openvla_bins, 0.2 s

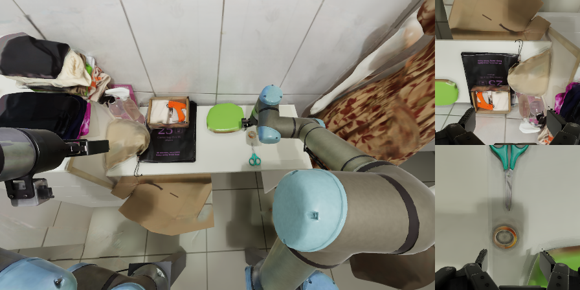R 178 -87 918, -4 28 96, -100 4 -5, 68. L -317 1 440, -4 -7 100, -100 4 -4, 88. Camera 850, 3 -44 -90

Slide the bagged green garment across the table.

113 108 116 128 128 129 254 128 128 128 128 128 128 255
